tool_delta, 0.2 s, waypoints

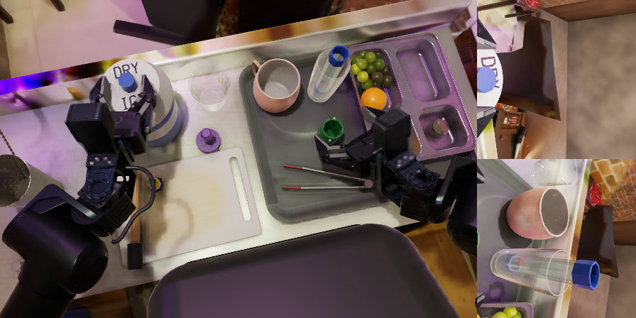R 190 718 234, -45 51 73, 85 0 52, 102. L -190 610 266, -3 26 96, 100 0 3, 60. Camera 821, 0 98 22, 100 0 0

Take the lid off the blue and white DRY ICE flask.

R500500500500500500499 L499501509500500500501
